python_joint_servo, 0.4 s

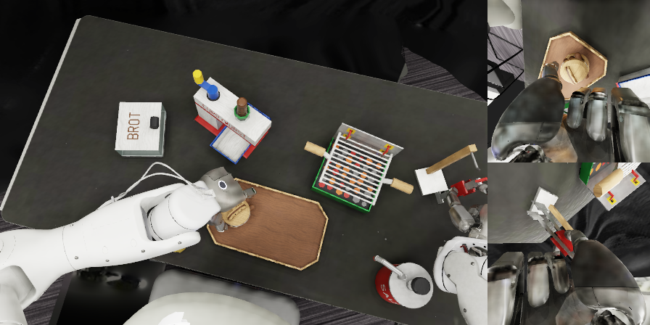R joints 84 -65 -26 88 -49 -40 -28, 570 -364 120, 62 36 -70, -48 87 2, 22, tips -40 -85 199, -37 -113 198, -17 -80 100, 3 -81 93, 21 -87 83. L joints 29 -44 35 111 -124 39 -22, 371 101 68, -9 -4 -99, 95 -30 -8, 79, tips -47 60 201, -46 153 200, -12 80 100, 7 81 93, 26 87 83. Camera 251 30 972, 25 9 -96, 33 -95 0
right.servo_j([1.462, -1.134, -0.451, 1.535, -0.854, -0.700, -0.494])
right.gripper.move(0.022)
right.move_thumb(-0.040, -0.085, 0.199)
right.move_index(-0.037, -0.113, 0.198)
right.move_middle(-0.017, -0.080, 0.100)
right.move_ring(0.003, -0.081, 0.093)
right.move_little(0.021, -0.087, 0.083)
left.servo_j([0.503, -0.767, 0.612, 1.944, -2.164, 0.679, -0.380])
left.gripper.move(0.079)
left.move_thumb(-0.047, 0.060, 0.201)
left.move_index(-0.046, 0.153, 0.200)
left.move_middle(-0.012, 0.080, 0.100)
left.move_ring(0.007, 0.081, 0.093)
left.move_little(0.026, 0.087, 0.083)

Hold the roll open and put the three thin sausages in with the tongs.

right.gripper.move(0.024)
right.move_thumb(-0.040, -0.086, 0.198)
left.servo_j([0.520, -0.784, 0.655, 2.000, -2.111, 0.740, -0.408])
left.gripper.move(0.082)
left.move_ring(0.008, 0.081, 0.094)
